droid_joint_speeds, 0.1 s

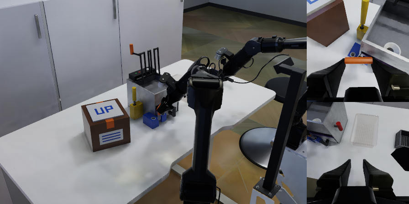R joints 9 71 -51 5 38 -5, 319 -220 149, 57 12 -81, 20 -98 0, 30. L joints -48 113 -93 37 65 -89, 385 42 100, 53 26 -81, 44 -90 0, 66. Camera -366 801 762, 63 -58 -52, -68 -73 0

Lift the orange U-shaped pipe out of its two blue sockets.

[0.00, 0.00, 0.00, 0.00, 0.00, 0.00, 0.69, -0.01, 0.01, 0.04, 0.01, -0.03, -0.04, 0.45]
